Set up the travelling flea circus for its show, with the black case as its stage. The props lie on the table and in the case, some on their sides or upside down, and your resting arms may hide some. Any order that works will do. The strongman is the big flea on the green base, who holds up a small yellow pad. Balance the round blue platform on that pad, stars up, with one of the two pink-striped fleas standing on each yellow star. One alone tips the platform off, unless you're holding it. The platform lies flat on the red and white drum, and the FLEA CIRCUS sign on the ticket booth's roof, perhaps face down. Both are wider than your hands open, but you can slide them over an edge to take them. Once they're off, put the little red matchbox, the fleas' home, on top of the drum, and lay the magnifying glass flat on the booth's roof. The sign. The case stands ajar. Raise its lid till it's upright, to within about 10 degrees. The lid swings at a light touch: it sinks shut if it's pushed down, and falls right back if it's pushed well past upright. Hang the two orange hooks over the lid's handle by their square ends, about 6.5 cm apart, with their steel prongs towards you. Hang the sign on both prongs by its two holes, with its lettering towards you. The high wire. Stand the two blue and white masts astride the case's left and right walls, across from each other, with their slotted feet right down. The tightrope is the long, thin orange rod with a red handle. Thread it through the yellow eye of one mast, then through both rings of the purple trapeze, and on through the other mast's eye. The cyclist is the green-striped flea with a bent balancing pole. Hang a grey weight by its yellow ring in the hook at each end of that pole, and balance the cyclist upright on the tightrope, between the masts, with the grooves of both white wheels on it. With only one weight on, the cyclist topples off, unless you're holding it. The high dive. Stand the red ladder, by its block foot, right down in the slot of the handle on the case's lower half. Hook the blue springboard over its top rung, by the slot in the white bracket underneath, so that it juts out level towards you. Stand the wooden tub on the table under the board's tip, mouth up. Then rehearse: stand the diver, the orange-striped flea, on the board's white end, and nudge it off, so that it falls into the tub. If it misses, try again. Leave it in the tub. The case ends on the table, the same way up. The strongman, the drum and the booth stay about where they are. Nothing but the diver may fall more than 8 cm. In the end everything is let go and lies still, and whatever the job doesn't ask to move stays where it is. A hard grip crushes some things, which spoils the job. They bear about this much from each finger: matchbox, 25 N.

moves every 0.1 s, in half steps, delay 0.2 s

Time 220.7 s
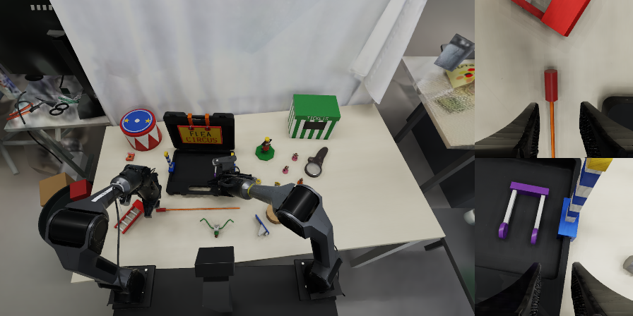C558 R491722368498582557599494512024 L424722340499600503497497600034

R461504522514508505500 L498506492
R463502522512508505500 L498504494
R461502520514508505500 L500502496
R465502516512506505500
R469502514510504503500
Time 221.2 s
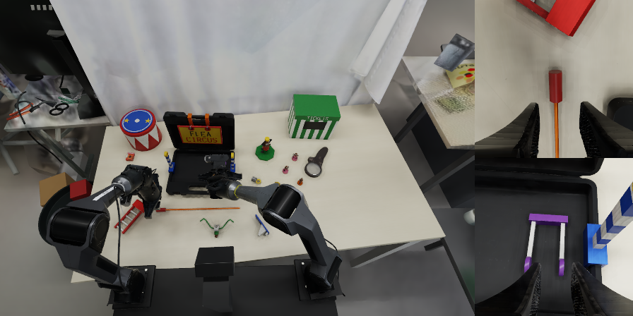C558 R483723374501575566600498502024 L424723339499600501498499600034

R471502512508502502500
R473502511508500502500
R474502509508500502500
R474502509508502500500
R476502507506500500500
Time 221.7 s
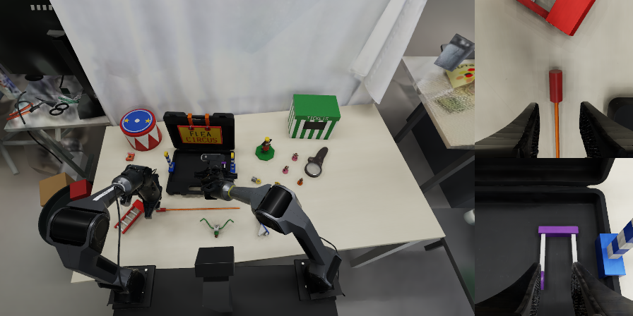C558 R480723377502572570600500497024 L424723339499600501498499600034

R482502503
R486502501
R486500501
R486502499
R486500499
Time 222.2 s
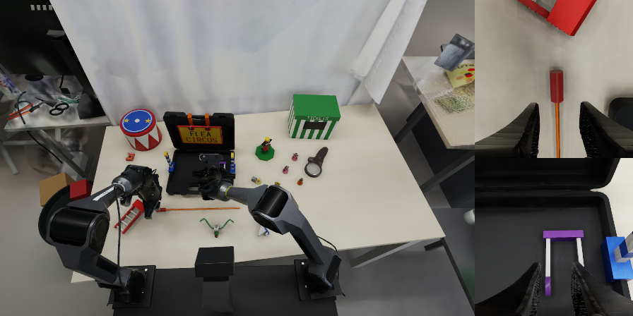C558 R478724378503570571600500495024 L424723339499600501498499600034

R488502499
R492500500
R496500500
hold
hold
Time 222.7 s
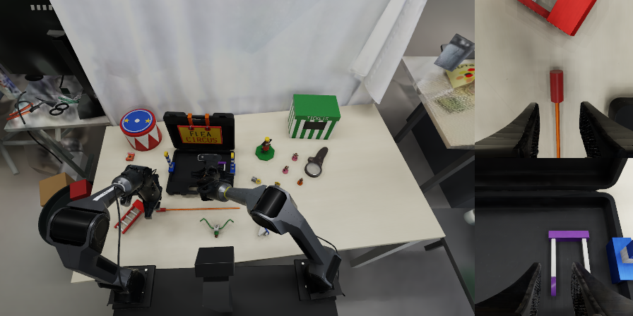C558 R477724378502569572600500497024 L424723339499600501498499600034

R500508506
R499514510
R499528520
R497536526502500500500
R497530524
R499526524
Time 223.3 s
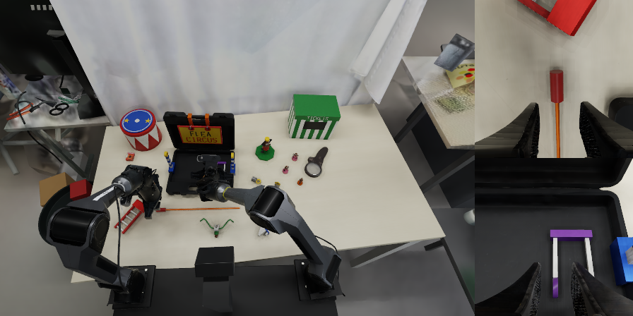C558 R476727379503569572600499497024 L424723339499600501498499600034

R499520524
R499518524
R501516522
R501514518
R501514518
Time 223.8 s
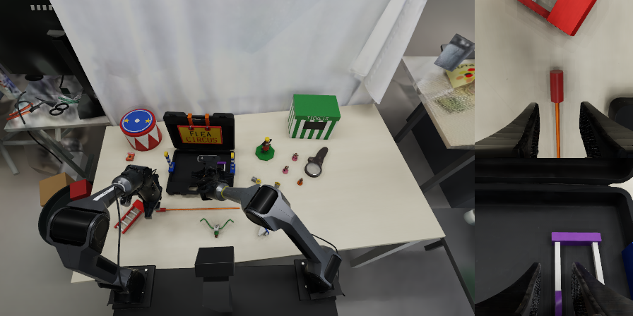C558 R476732383503568573600498497024 L424723339499600501498499600034

R499512516
R499510516
R501508516
R501506512
R502504508
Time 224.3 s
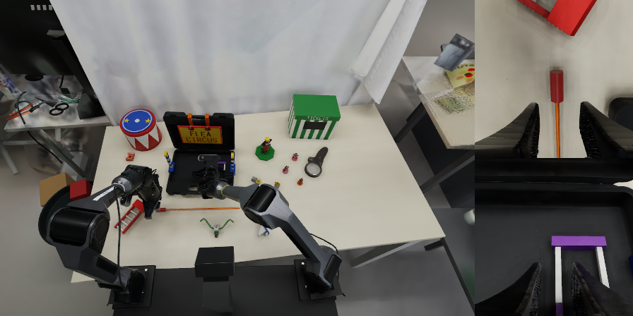C558 R476734385503568573600498497024 L424723339499600501498499600034

R500502506
R500500506
R500500506500500502475
R500502506500500502475
R502502504500500502489
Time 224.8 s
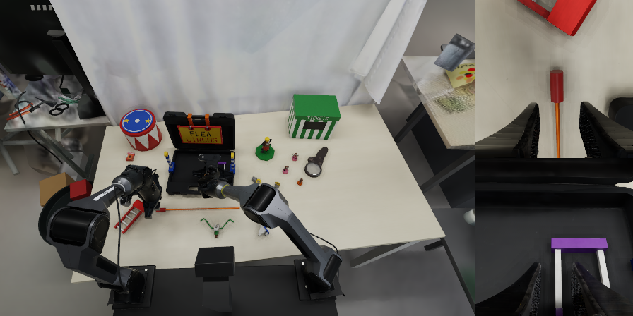C558 R476735386503568573600498497018 L424723339499600501498499600034

hold
hold
hold
hold
hold
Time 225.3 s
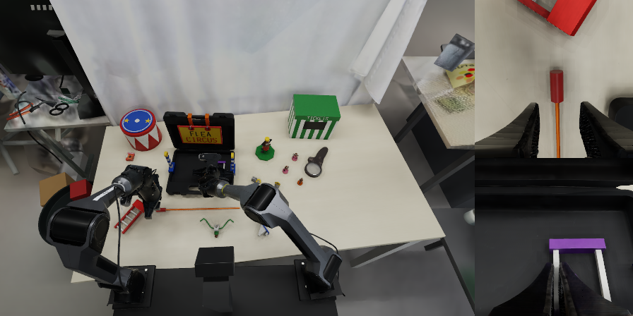C558 R476735387502568573600500497004 L424723339499600500498500600034

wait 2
L500508500
L500518500
L500536502
L500544504
L500536508
L500532508
L501528510
L502526508
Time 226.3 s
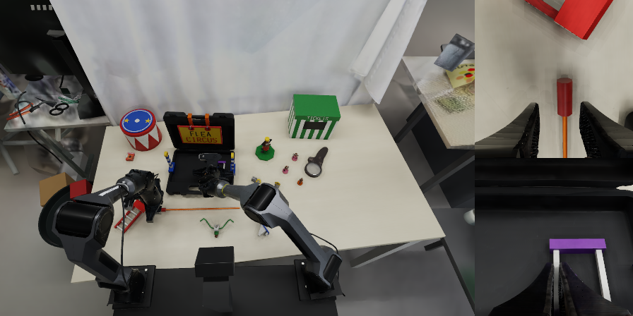C558 R476735387502568573600499497004 L424730338498600498498502600034

L500522508
L500520508
L502518508
L502516508
L500516508
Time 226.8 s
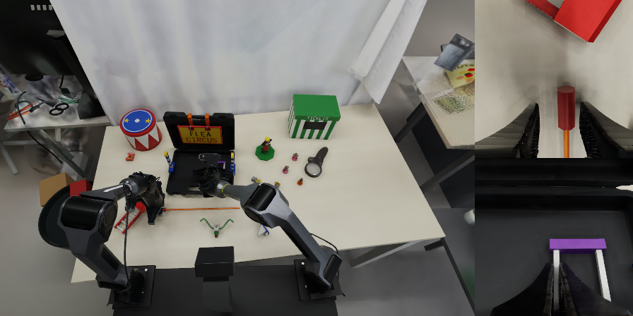C558 R476735387502568573600499497004 L424735337498600498498502600034

L500516508
L500510506
L500504506
L500502508
L500500508
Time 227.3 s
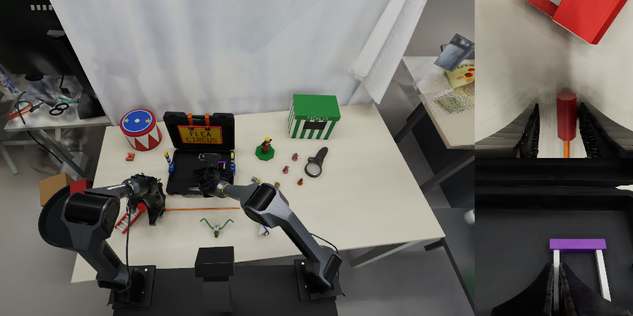C558 R476735387502568573600499497004 L424738338498600498499502600034

L500500508502498500474
L500500506502498500474
L500500504502498500487
L500500504502500500493
L500500504502500500494
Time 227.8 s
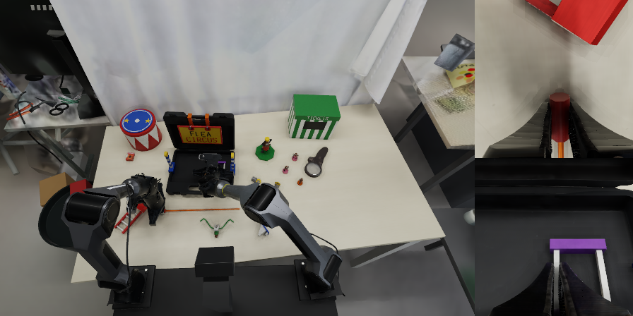C558 R476735387502568573600499497004 L424739338498600499498501600015

L500498504500500500494
L502498504
L502500502
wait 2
L500488502
L500478502
L500456500
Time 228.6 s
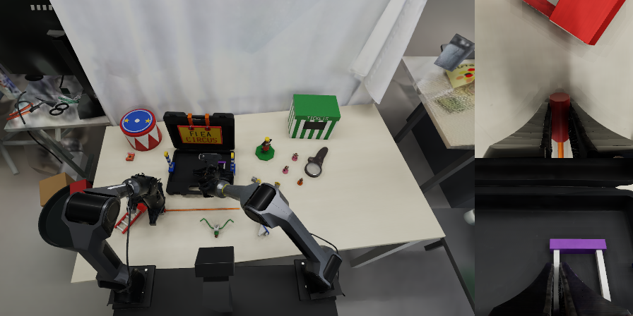C558 R476735387502568573600499497004 L424738338498600499498501600015

L498434494
L493420478506500498490
L488418461512500499490
L490440461510502499490
L485454445510502501490
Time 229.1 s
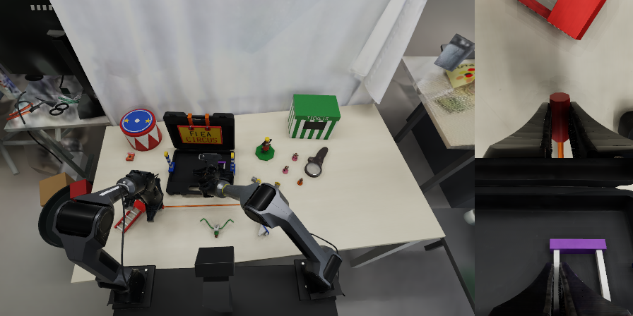C558 R476735387502568573600499497004 L424729338498600503498497600015

L480456433512502501490
L476452425516504501490
R498496498 L474452421516504501490
R498492498 L472452420518504501490
R498492496 L475464435514502501490
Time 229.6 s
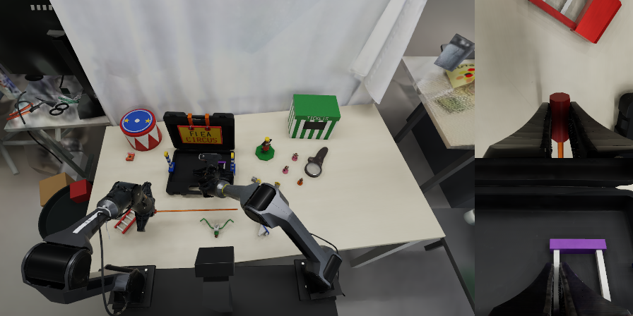C558 R476735387502568573600500497004 L421717328499599515499485599015

R499480490 L466472454510502503490
R499470486 L455476472508502502490
R499456476 L442484495
R496440466 L435492511
R492436466504494494497 L433494524
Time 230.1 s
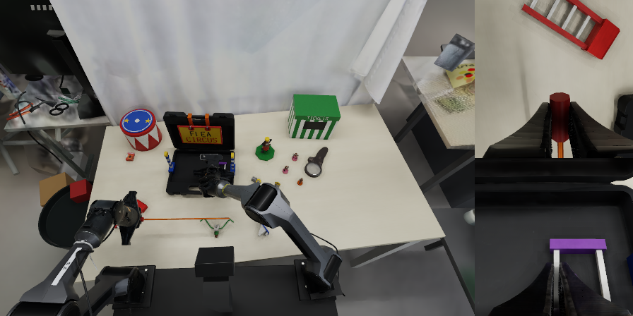C558 R477734385503570572600500496004 L414710319498597524499476597015

R492440468505490490497 L432490536
R491452477505480478497 L432492542
R491462485506474470497 L430492544
R490468491508470464497 L428492544
R488470493508468462497 L423490546502502500490
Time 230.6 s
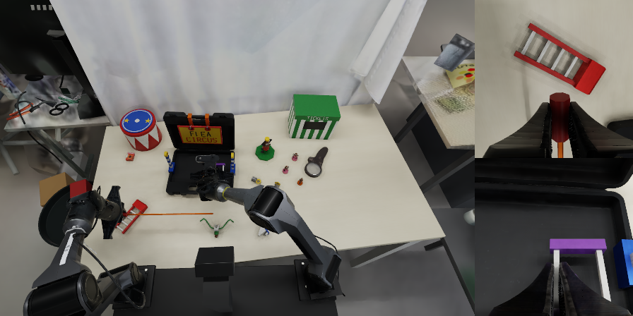C558 R475726379502569572600494503004 L399709324499597523500477597015

R490472497507478472497 L448492533
R490470499507478474497 L448492531
R488468501509478476497 L442492533
R486466501509478476497 L434490537
R484466501509478476497 L432490536
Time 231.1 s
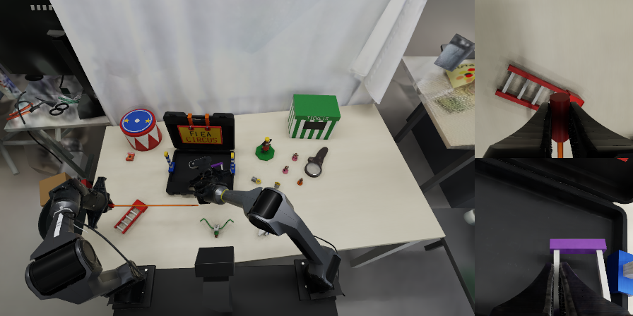C558 R475725377504569573594473520004 L386708332499597523500477597015

R484464503509476474497 L432492536
R482462505511476475497 L430492538
R486466505511482483497 L450492527
R486466505511482483497 L448492527502502500490
R484468503509480480497 L442490529
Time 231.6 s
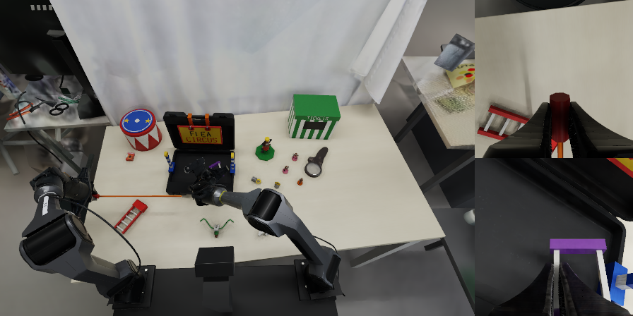C558 R473724376504567574585458533004 L370708341498597523500477597015

R486466503509478476497 L432490536
R486466503509482482497 L448490527
R486466505509482482497 L448490527
R484464505511480481497 L442490529
R484462505511478477497 L432488536
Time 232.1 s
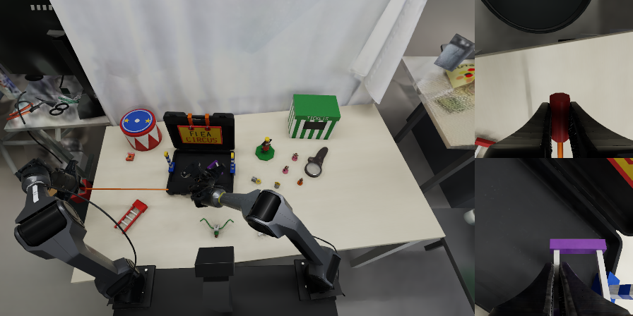C558 R472724375504566575574448543004 L358707348497597524501476597015

R484464503511482483497 L451490525
R484464503509482482497 L458490536504502498490
R484464503509480478497 L457490548506502498490
R484462503511478477497 L457488554510502499490
R482462503511476477497 L472490567516502497490
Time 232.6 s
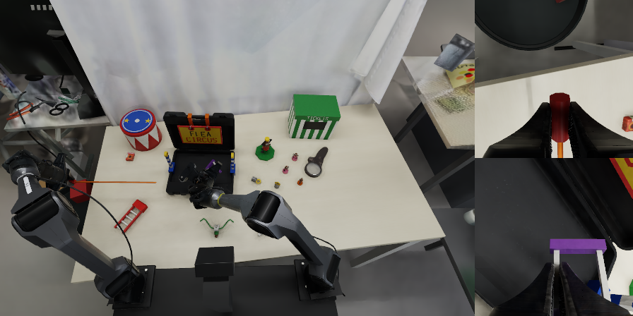C558 R471723374503565576560438550004 L346707355498597524501476597015

R482464503511476477497 L488492575520504497490
R482464503509476476497 L497492586522506497490
R486464503509482484497 L501490564518504499490
R484464503509482482497 L504488570520506499490
R484462503511480483497 L504488578524506501490
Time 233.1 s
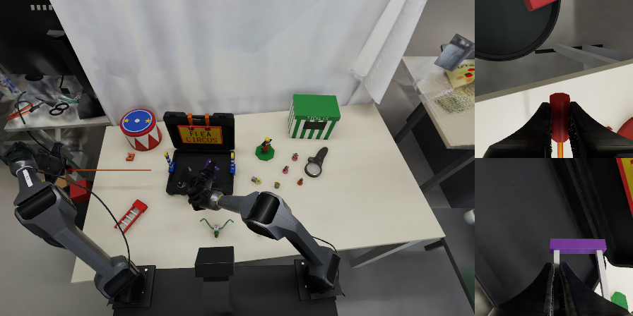C558 R469722373502564577540429558004 L340708368499595533501467595015

R482462501511478479497 L503488590528506501490
R480460501511472473497 L514488583526504501490
R480460499512468467497 L522488571522504501490
R480458499512466463497 L528484546516504501490
R478458499512466463497 L527484525510502501490
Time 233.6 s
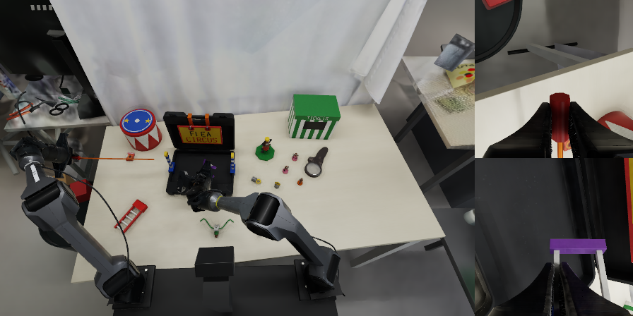C558 R468720373501562578520423561004 L340709383501590545502455589015

R476456501512468463497 L519484513508502500490
R472454504512468461497 L512484505
R470456506512470461497 L508478504506500502490
R472464504512470459497 L506476504506502502490
R474472503510472458497 L506476504506502502490
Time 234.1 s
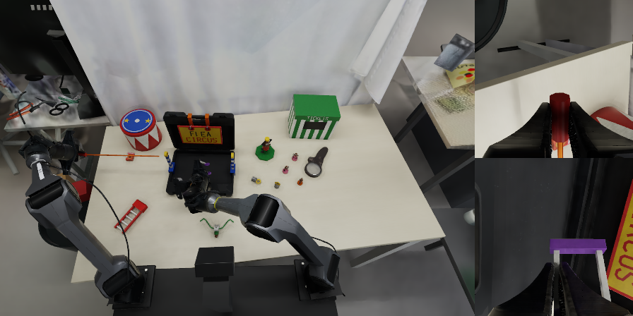C558 R464717372499560580484421559004 L344710387501588547503453588015

R474474501510472458497 L506478504
R474472501510472458497 L504482504
R474472501510472458497 L504488502
R474472501510472458497 L502496502
R474472501510472458497
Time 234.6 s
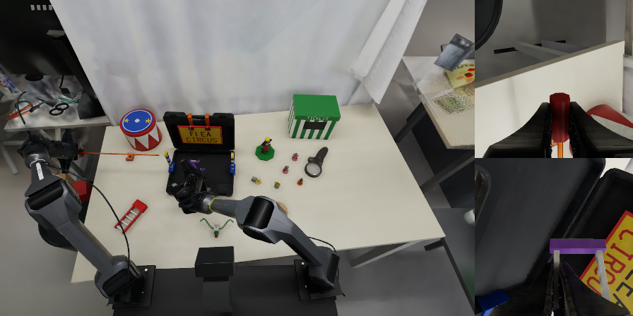C558 R460714372498557582450428549004 L344707387501587549504451587015

R474472501510472458497
R474472499510472458497
R474470499510472458497
R474470499510472458497
R474470501510472458497
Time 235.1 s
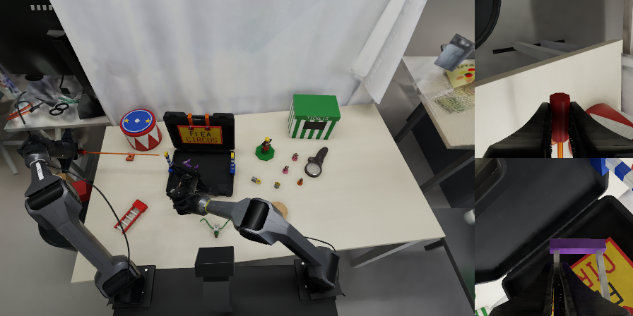C558 R455712372497554584423446533004 L344707387501587550504450587015

R474472501510472458497
R474472501510472458497
R474472499510474458497
R482474499507482472497
R484476499507484474497
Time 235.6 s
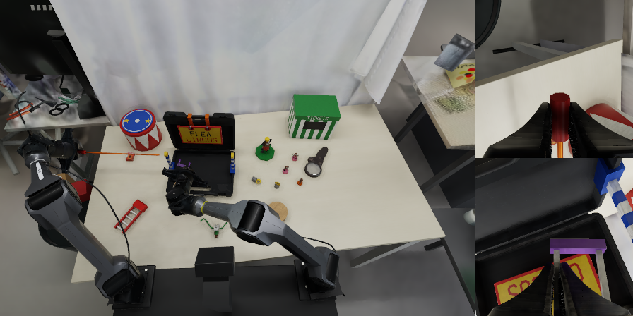C558 R451710372496552585405471513004 L344707387501587550504450587015

R482476499507482474497
R482476499507482474497
R482474499507482474497
R482474499507484474497
R486476499507488482497
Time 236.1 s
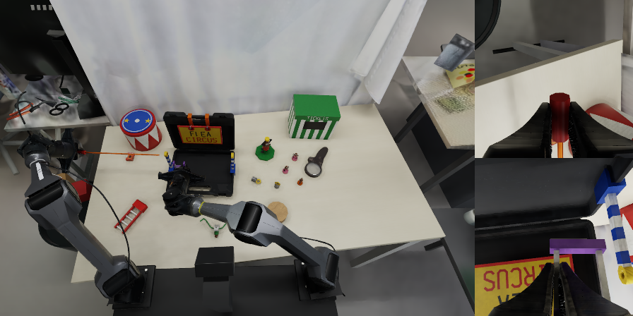C558 R448709372494551586401490499004 L344707387501587550504450587015

R492480498507494490497
R494482498504498496497
R494482500
R496482500
R496480500
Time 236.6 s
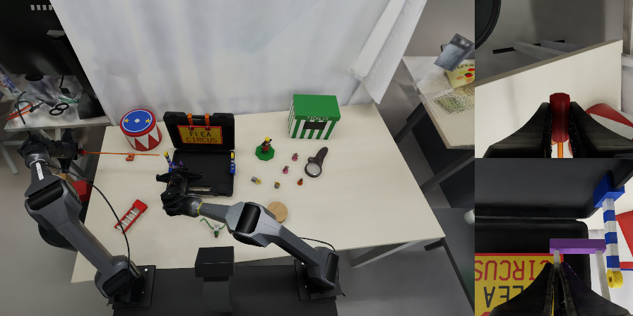C558 R446709372493551586400499493004 L344707387501587550504450587015

R496484500
R496486500
R498492500
R500496502
hold
